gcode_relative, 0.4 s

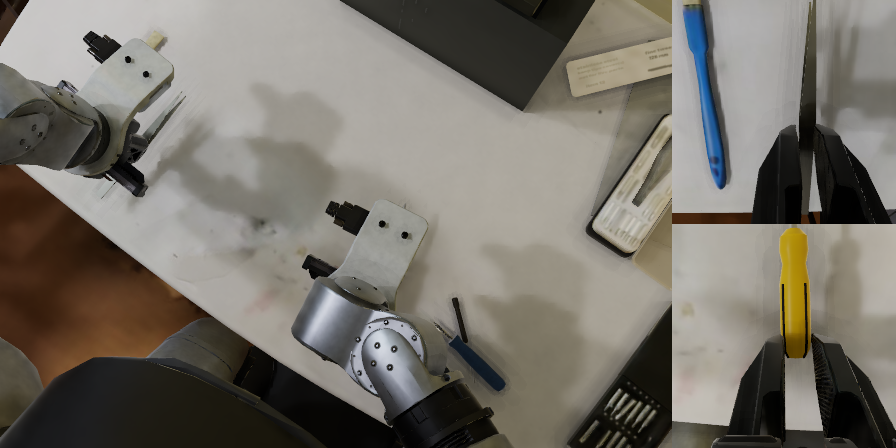R 198 11 40, 25 0 -97, 6 -100 2, 13. L 214 264 38, 25 -6 -97, -15 -99 2, 8. Camera 111 -10 845, 16 9 -98, 50 -86 0

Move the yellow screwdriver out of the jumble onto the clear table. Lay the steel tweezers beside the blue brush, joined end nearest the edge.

T1 G91 G1 X-0.7 Y1.4 Z-10.9 A-0.5 B0.0 C-0.9 S0.0
T2 G91 G1 X1.0 Y3.8 Z-10.2 A-0.3 B-0.1 C1.1 S0.0
